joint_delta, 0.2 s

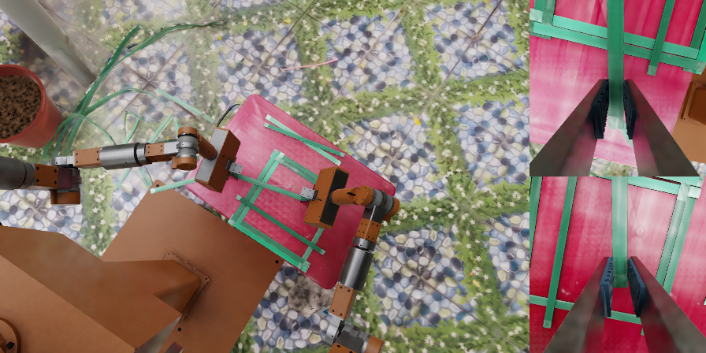R joints 130 -75 -113 -62 46 96 -88, 457 -225 64, -8 34 -94, 98 22 0, 14. L joints -104 -100 143 -85 -13 82 23, 407 -1 59, 7 -34 -94, -98 -22 1, 14. Camera 241 -193 1164, 18 10 -98, 53 -85 2

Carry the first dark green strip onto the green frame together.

R494509505499499493503495 L484488500536489485516495
